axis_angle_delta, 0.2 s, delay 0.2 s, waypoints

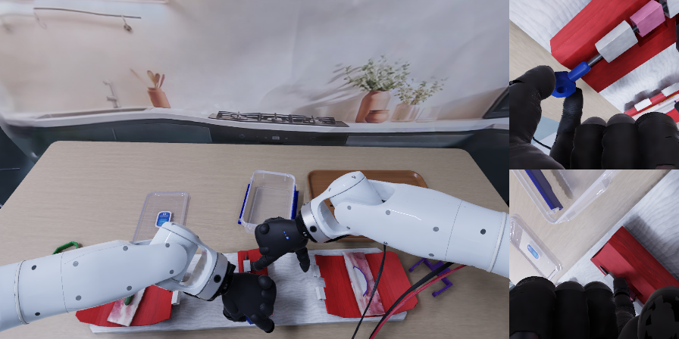R 402 -64 86, 8 -13 -99, -4 -99 13, 92, tips -44 -96 208, -35 -213 200, -10 -146 111, 0 -145 100, 18 -139 91. L 259 -4 60, -35 3 -94, 6 -100 -6, 22, tips 19 134 200, 17 163 192, -2 137 116, 12 137 103, 26 136 94. Camera 84 -9 698, 69 0 -72, -1 -100 0

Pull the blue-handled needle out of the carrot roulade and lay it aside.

right position: -0.1 -0.1 -0.3; rotation: -0.98 0.10 0.15 0.4; gripper: 9.4; thumb: 0.1 0.0 0.0; index: 0.1 0.1 0.0
left position: -1.0 0.0 0.0; rotation: 0.65 0.36 0.68 0.4; gripper: 0.9
